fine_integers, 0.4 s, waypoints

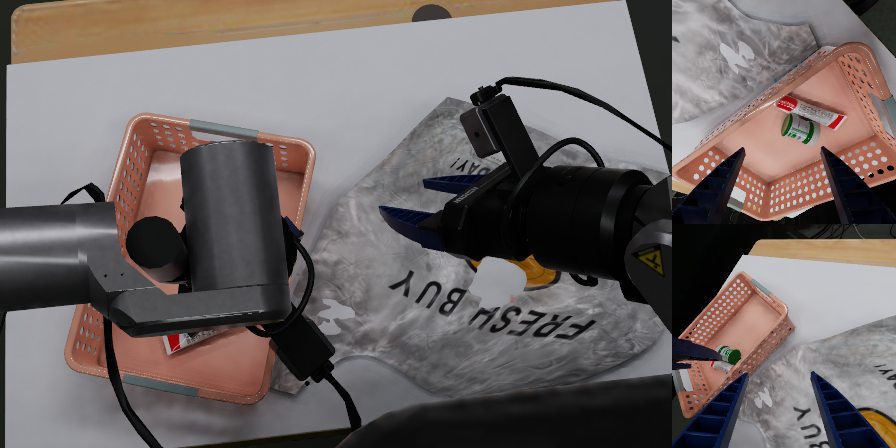R 372 -72 160, 41 62 -66, 49 -77 -41, 61. L 318 109 117, 11 10 -99, -61 79 1, 76. Camera 127 33 920, 29 -3 -96, -11 -99 0
37151,-7245,16020,-23829,-4820,-7760,6148,31759,10948,11703,-9644,28428,812,7561

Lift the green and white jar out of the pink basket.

38714,-2392,16820,-23511,-3730,-6951,6310,31146,12629,8503,-6017,29066,548,7660
